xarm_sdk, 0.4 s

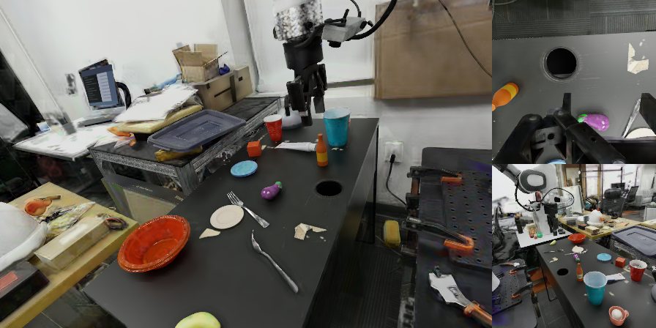R 410 12 243, -7 0 -100, 8 100 0, 70. Camera 231 536 452, 53 -70 -47, -84 -49 -22
arm.set_servo_cartesian([410.4, 12.2, 242.7, -179.9, -4.1, 175.3])
arm.set_gripper_position(675)

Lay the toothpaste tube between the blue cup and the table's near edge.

arm.set_servo_cartesian([452.9, -40.3, 221.4, -179.4, -6.6, 174.6])
arm.set_gripper_position(677)
